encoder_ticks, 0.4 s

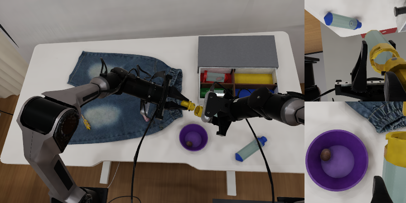R joints 27 98 -45 57 25 -102, 280 -76 137, 20 50 -84, 97 -20 11, 35. L joints -20 112 -62 -73 58 -44, 299 12 184, -11 -85 -52, 98 -19 10, 21. Camera 1 1 856, 41 15 -90, 5 -99 -14
2350,3166,1539,2696,2329,882,35,1826,3327,1340,1214,2704,1546,21

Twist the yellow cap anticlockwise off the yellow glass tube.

2350,3166,1539,2696,2329,882,0,1828,3319,1347,1221,2710,1540,0
